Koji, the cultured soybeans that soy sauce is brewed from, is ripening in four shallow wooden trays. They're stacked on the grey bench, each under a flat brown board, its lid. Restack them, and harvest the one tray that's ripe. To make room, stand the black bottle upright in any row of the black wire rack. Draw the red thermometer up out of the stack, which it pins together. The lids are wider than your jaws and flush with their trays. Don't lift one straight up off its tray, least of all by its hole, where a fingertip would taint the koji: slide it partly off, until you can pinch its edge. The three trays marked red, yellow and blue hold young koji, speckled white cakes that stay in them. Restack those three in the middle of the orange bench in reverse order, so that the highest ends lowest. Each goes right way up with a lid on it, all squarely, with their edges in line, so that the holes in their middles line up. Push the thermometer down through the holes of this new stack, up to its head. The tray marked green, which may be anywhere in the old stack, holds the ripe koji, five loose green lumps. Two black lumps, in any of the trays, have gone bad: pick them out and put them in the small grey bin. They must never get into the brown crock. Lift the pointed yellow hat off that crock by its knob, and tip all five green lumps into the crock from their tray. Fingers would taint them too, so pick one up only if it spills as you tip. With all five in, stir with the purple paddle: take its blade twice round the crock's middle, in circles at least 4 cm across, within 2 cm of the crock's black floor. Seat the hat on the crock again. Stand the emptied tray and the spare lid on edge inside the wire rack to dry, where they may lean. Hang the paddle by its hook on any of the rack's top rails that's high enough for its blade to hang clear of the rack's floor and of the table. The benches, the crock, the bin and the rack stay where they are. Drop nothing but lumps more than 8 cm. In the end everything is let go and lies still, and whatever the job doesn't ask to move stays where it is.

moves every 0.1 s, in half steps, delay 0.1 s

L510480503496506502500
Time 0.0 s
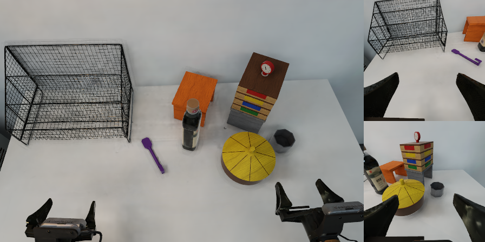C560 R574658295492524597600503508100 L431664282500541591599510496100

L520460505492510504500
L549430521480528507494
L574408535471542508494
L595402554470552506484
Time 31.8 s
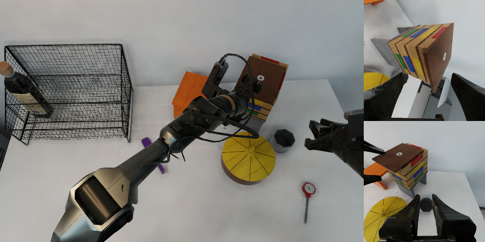C560 R585638327487553584599499516022 L548640349565549559535413534079

L496482500530492464486
L499500510534484466481
L505510518538480466486
L505506518542474469480
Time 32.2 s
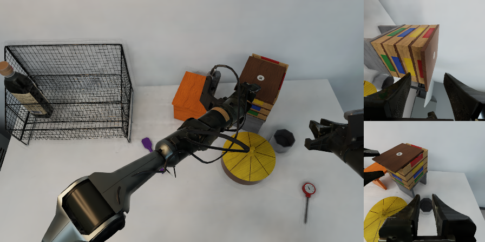C560 R585638327487553584599499516022 L548638349569524568515403519053

L503510516540472472486
L497508510525478484494
L492502505513488491500
L490500503504494496500
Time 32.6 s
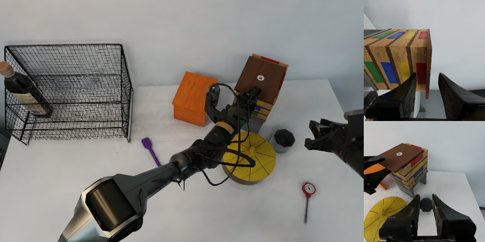C560 R585638327487553584599499516022 L551640351562501578501400501037

L490502503
L492506504
L492506502
L494506502
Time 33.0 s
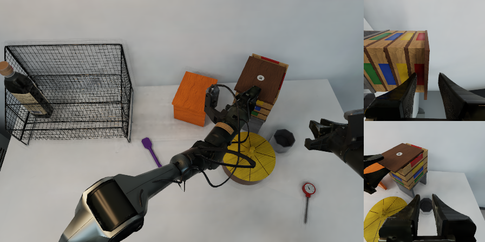C560 R585638327487553584599499516022 L550639351562499579499400499037

L496504502
hold
hold
hold
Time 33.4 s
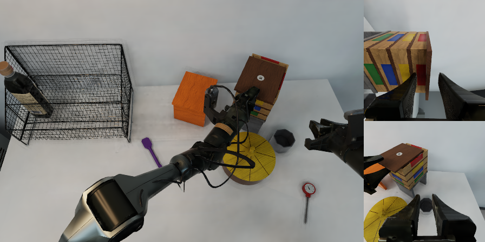C560 R585638327487553584599499516022 L550640351561499579499400500037

hold
L498500502500500502464
L500500502500500502464
L500500500500500502480
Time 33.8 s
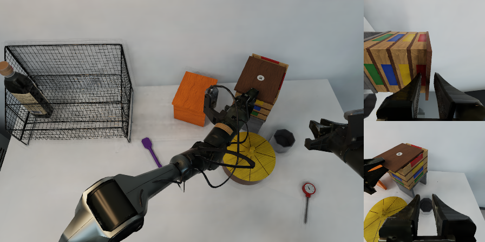C560 R585638327487553584599499516022 L549640351561499579499400499013

hold
hold
hold
hold
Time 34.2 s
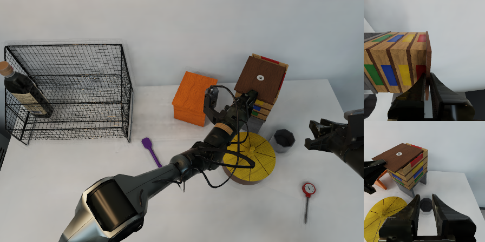C560 R585638327487553584599499516022 L549640351561499579500400499006

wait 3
R498496506498500502500 L491460481502500498496
R495492510496500506500 L480418463502502496496
R489498515487504513500 L445404479504496494496
R483510521477506519500 L416398501506492494496
R480520525469510522500 L384422523508486495496
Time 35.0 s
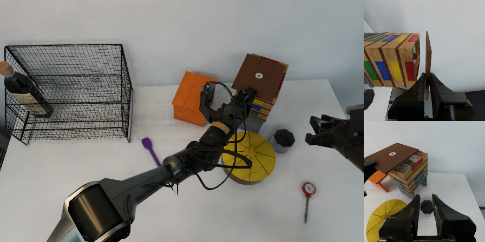C560 R584635329487554583599503514022 L545631348561500579500400500006

R482522527467516522500 L361446538508480496496
R484522531469520522500 L356462533508480496496
R488520533471524520500 L356466525510482497496
R490514537475526516500 L357464511510484497496
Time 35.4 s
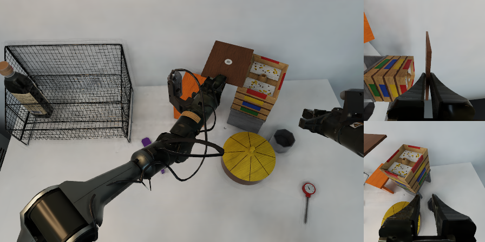C560 R581636334487564576599516504022 L523626353552501585500400501006

R492510540477530515500 L358464503510484497496
R491506544483532513500 L358468493510484497496
R493502548487534511500 L359472485510484497496
R491496552493536510500 L361478473508486496496
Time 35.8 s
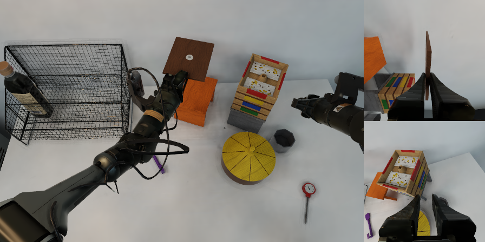C560 R578635341493570571596524486022 L498624355543501590501400500006

R489492555497538510500 L364482466508486496496
R482488559503536510500 L370498456504486496496
R478488563509536513500 L375512450502486498496
R475520551507526508500 L422506465504492498496
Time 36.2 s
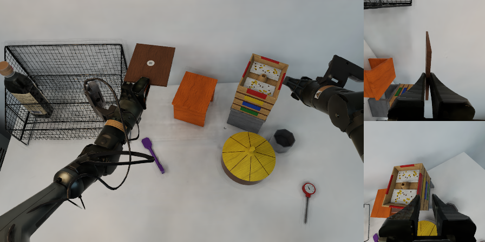C560 R575631350503568573590530468022 L474626349534503594501400502006

R474550536504518506500 L467492482506498496496
R483548521502510502500 L496478494510502497496
R493538510 L502474496510504497496
R500524504 L504474496510504497496
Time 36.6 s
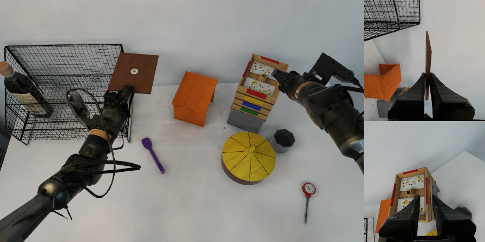C560 R571634356508565575585535460022 L466629346530504595501400504006

R502520502 L502476496510502497496
R500520502494498498500 L502480496508502498496
R500520502494498498500 L500488498
R502518500 L500496498
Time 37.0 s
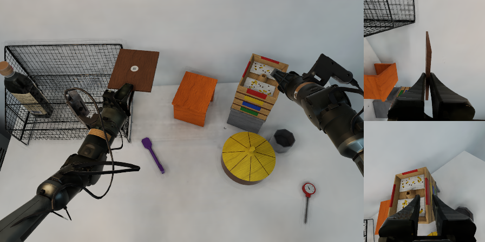C560 R571635356509565575584535460022 L467626346532500595500400500006

R500512500
R500508500
hold
hold
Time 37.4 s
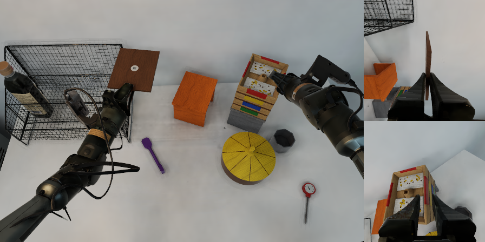C560 R571637356509566574585534460022 L467626346532500595500400500006

hold
hold
R494514502
R490528503
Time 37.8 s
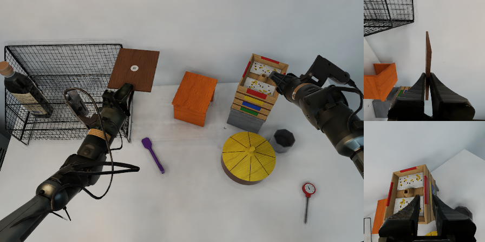C560 R571637356508567574585534460022 L467626346532500595500400500006

R490538507
R487540509
R492524505
R496508504
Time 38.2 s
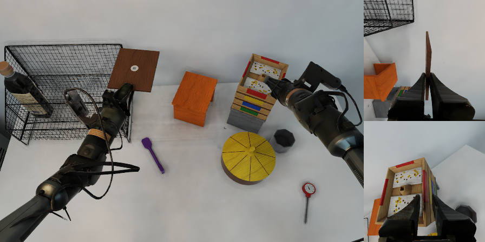C560 R569644357508567574585534459022 L467626346532500595500400500006

hold
R500496502
hold
hold
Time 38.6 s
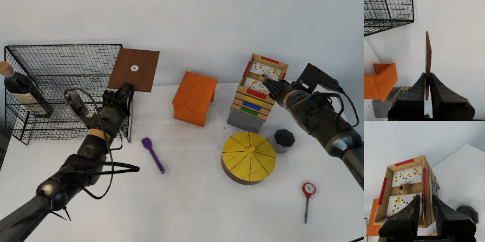C560 R569644357508567574585534459022 L467626346532500595500400500006

hold
R500498500502500500479
R500498500502500500479
R500498500500500500493
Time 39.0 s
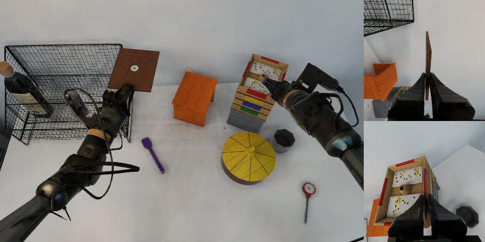C560 R569644357509567574585534460008 L467626346532500595500400500006

R502500500500500500493
R502500500500500500493
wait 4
R500466498504500500493
R502432496508502500493
R468430506506498502493
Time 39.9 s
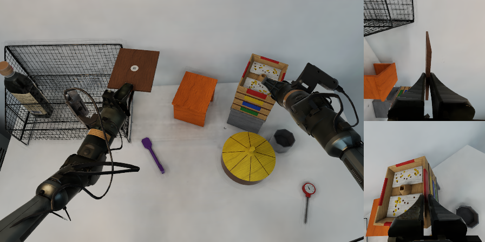C560 R569644357509567574585533460008 L467626346532500595500400500006

R433432518506494504493
R386454525508490506493
R360482527508488506493
R350512527505492508493
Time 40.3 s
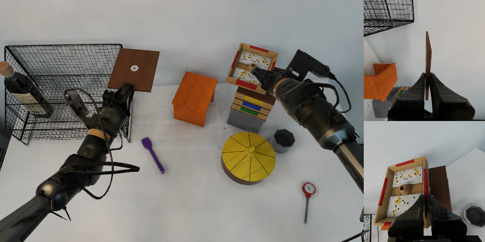C560 R553636361503565576587535466008 L467626346532500595500400500006

R354524527506494506493
R368548522504498504493
R379568519502500502493
R415588513498502498493
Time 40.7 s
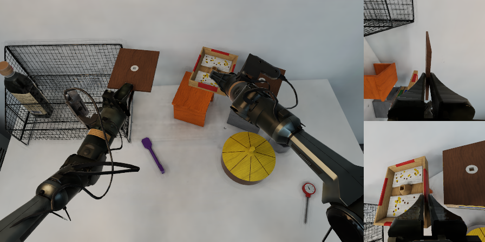C560 R531644364499565576588537470008 L467626346532500595500400500006

R445600509496504496493
R477582511
R495566514
R501532512
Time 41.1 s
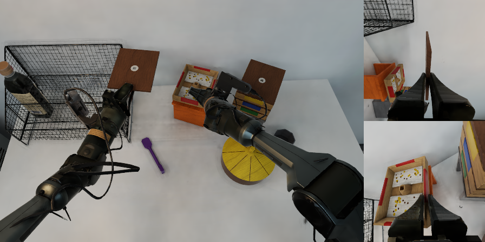C560 R522662364501568573589533469008 L467626346532500595500400500006

R502506508506502502493
R504490506
R504486506
R504488504
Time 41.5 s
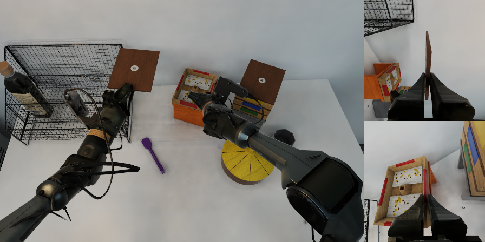C560 R521666365501567574589533469008 L467626346532500595500400500006

R504488504
R504488504
R504490502
R504492502
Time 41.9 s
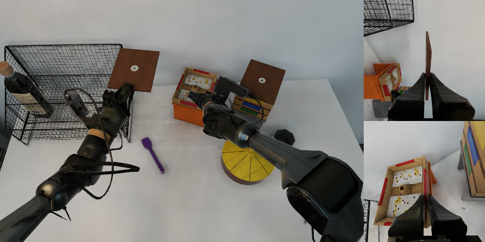C560 R521666365501567574589534469008 L467626346532500595500400500006

R502492502
R502494502
R502494502
R502494500
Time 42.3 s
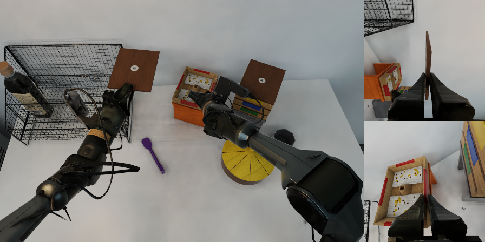C560 R522665365501567575589534468008 L467626346532500595500400500006

R500494500
R500496500
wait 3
R498504498
R494510498
R494510498
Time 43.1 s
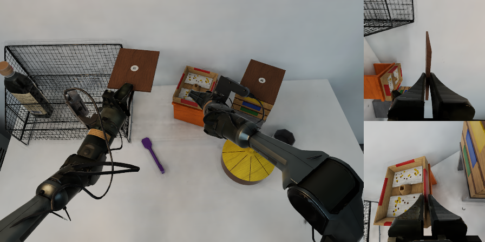C560 R522665365501566575589534469008 L467626346532500595500400500006

R496510496
R498512496
R498512496
R498512496
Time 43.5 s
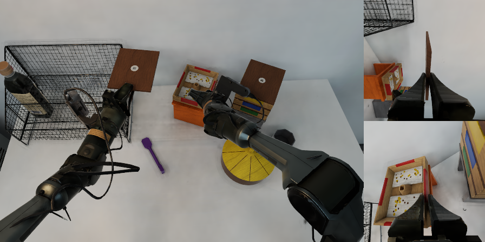C560 R522664366501565576588535468008 L467626346532500595500400500006

R498514496
R498512496
R498510496
R498508498
R498508498
R498506500
R500504500
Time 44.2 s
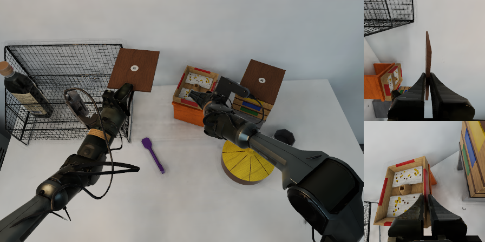C560 R522665365501566575588535468008 L467626346532500595500400500006

hold
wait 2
R498502500
R496504498498500498493
R498504498
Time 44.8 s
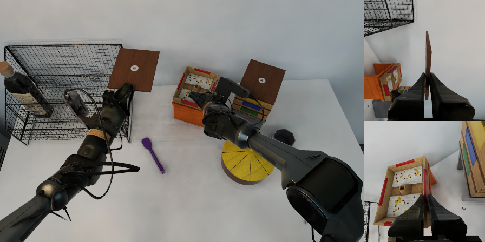C560 R522666365501566575588534468008 L467626346532500595500400500006

hold
hold
hold
hold
hold
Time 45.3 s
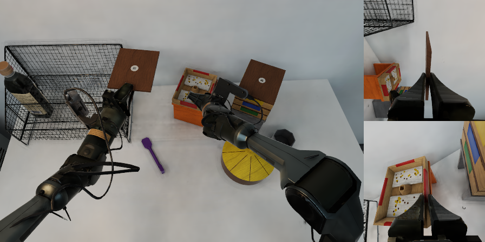C560 R521667365501567575589533469008 L467626346532500595500400500006

hold
hold
R500498502500500500514
R500498502500500500514
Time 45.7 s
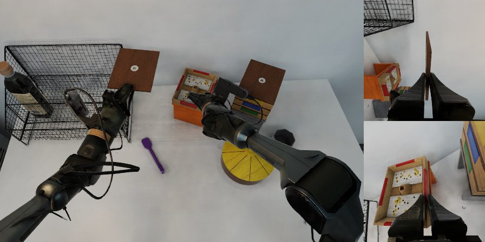C560 R521666365501567574589533468009 L467626346532500595500400500006

R500500502500500500510
R502504498
R502506498
R502506498
R502504498
R502504498
R502504498
R502504498
R502504498
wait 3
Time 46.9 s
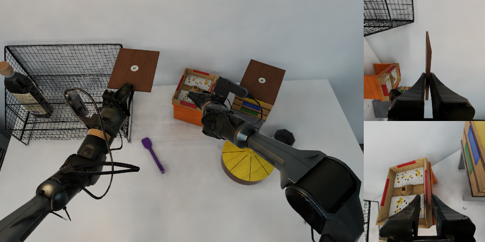C560 R521666365501567575589534469021 L467626346532500595500400500006

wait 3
R502468502506500504500
R506436502510500507500
R525420487504498502500 L513504511
R542416473498496498500 L527506520502504498496
R559432452491486491500 L558528534502510500496
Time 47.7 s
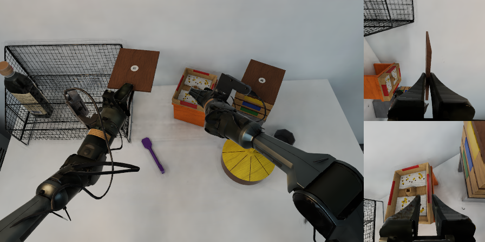C560 R522659364499565576589535470021 L467626346532500595500400500006

R566450436483478487500 L586546543502516498496
R570466430481472487500 L610566543500518500496
R572472432483472487500 L618576539500520498496
R578478439487472491500 L620584529502520498496
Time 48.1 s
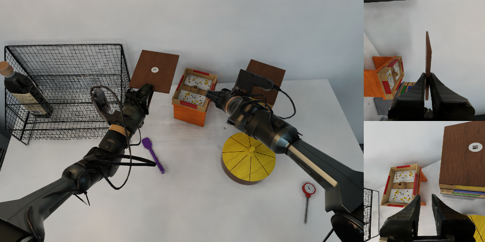C560 R534651354496573569594526477021 L481635352540501591501400500006

R580480443490474493500 L617588523502518498496
R581480449494476496500 L599586516502516498496
R579478455498476498500 L581582513502512500496
R576476463504478498500 L551570513504506498496
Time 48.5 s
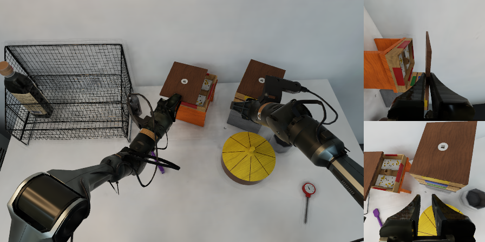C560 R549649344491579561597520488021 L499651355550501586501400501006

R574474464508480498500 L531558512
R570472468514482499500 L515532509
R568470472518482499500 L508512506
R566468476522484499500 L506500504
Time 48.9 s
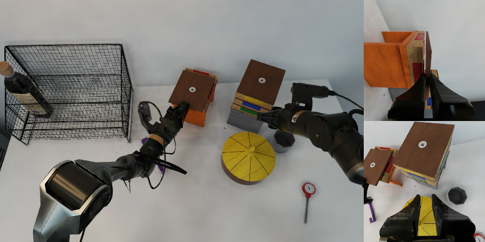C560 R562647336486578560598519499021 L503661356552501585501400501006

R565466480526486498500 L506496504
R561464482530490494500 L506498504
R559464482533492490500 L506500504
R555462481537492486500 L504502502
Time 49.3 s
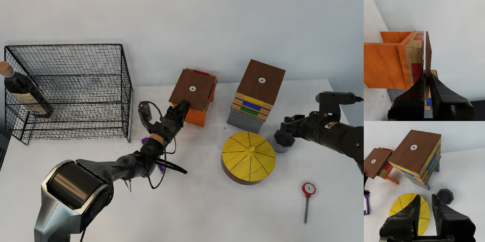C560 R573644331481572567598517509021 L503660357552500585500400500006

R553462481537494484500
R547464483539494480500
R545468485539496478500
R531476492529498484500
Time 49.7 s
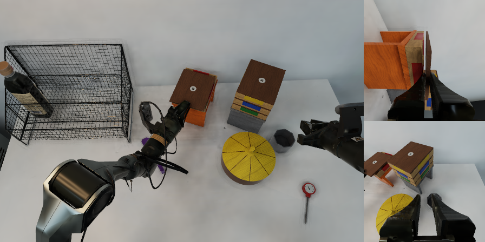C560 R581641327483560578598507516021 L504661357552500585500400499006

R518480499517502489500
R510484503508504496500
R510486503506506498500
R508488502504504498500
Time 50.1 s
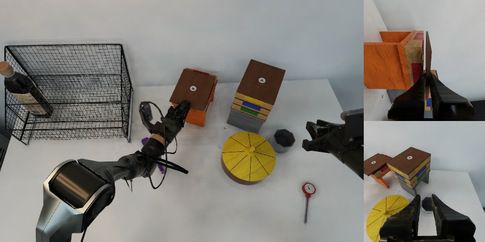C560 R583639327484554583598500518021 L504661357552499585500400499006

R508488502504504500500
R506492502
R504492502
R502494502
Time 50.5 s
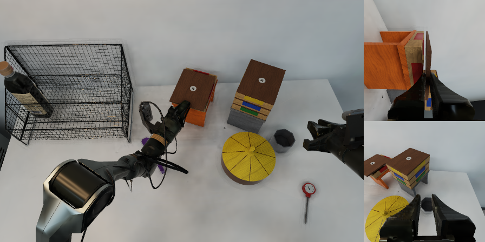C560 R584638327485553583599500517021 L504661357552499585500400499006

R502494502
hold
hold
hold
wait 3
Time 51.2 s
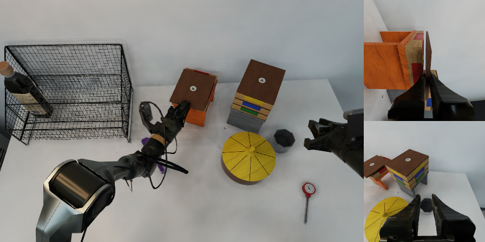C560 R584638327486553584599500517021 L504661357552499585500400499006

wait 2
L502506500
L504514500502502500496
L504512500
L502506500
hold
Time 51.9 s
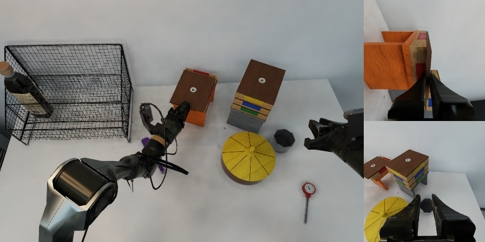C560 R584638327486553584599500517021 L504662357552499585500400499006

hold
hold
L502500500500500500524
L502500500500500500524
L500500500498500500516
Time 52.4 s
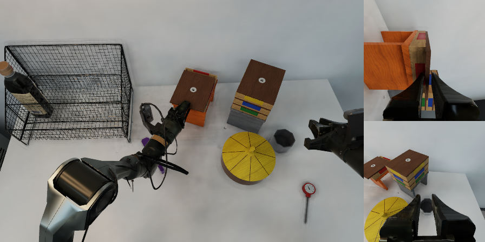C560 R584638327486553584599500517021 L504662357552498585499400498020

L500504498
L500506498
L500504498
L500504498
L500504498
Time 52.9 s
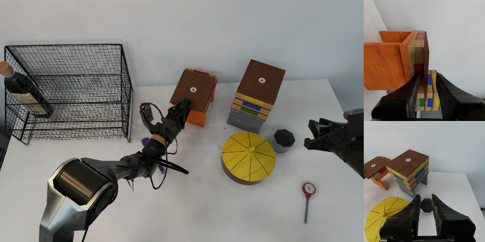C560 R584638327486553584599500517021 L504662357552498585499400498028

hold
hold
hold
hold
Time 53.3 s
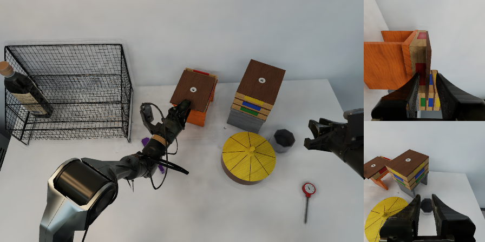C560 R584638327486553584599500517021 L504662357552499585500400499028

hold
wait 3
L487488479504500500500
L474476460506500498500
L478480463516498527507
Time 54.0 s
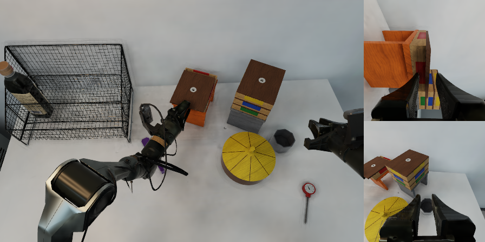C560 R584638327486553584599500517021 L503662355552500585500400500028

L489488477529494556507
L499496490535490576514
L498504496537486582512
L496506500535486582506
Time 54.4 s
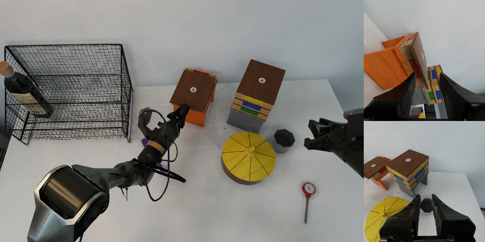C560 R584638327486553584599500517021 L502660350551502586528405485042

L496504502535486582500
L496502500535486582515
L498500500535486582515
L496510502535486584507
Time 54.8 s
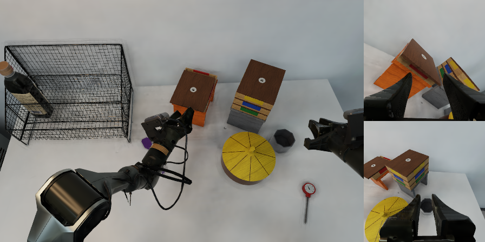C560 R584638327486553584599500517021 L502661350544507589568433471056

L496522504535486584500
L498518504537486584500
L498512504537486584500
L505502520529490558500
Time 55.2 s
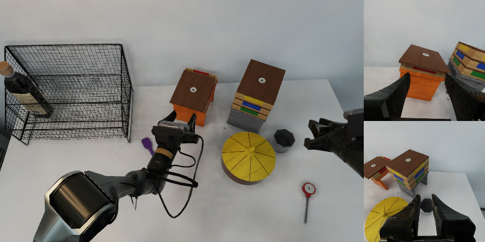C560 R584638327486553584599500517021 L502664349537509593591478466059

L510496537518494531500
L506496532509496511500
L501500520504496504500
L495506512
